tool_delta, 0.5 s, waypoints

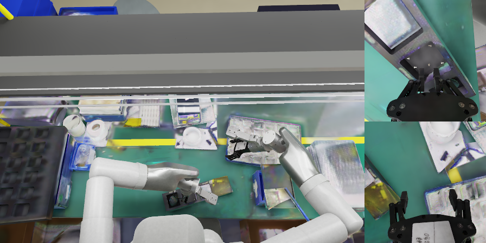R 197 1136 411, -54 82 20, 35 0 94, 69. L -5 1253 227, 0 100 0, -33 0 -94, 15. Camera 1315, -2 90 44, 100 2 0

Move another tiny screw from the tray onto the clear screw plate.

R500500500 L498501529500500500499
